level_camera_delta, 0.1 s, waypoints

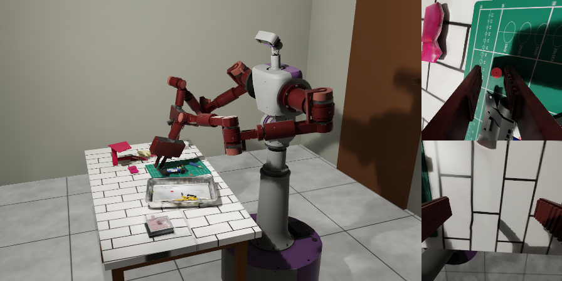R -205 749 2132, -16 98 -6, -35 0 94, 92. L -268 818 1868, -44 89 11, 79 33 52, 23. Camera 847, 0 34 94, 100 0 0

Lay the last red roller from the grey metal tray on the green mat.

R500499500500500500501 L501475502500500500499
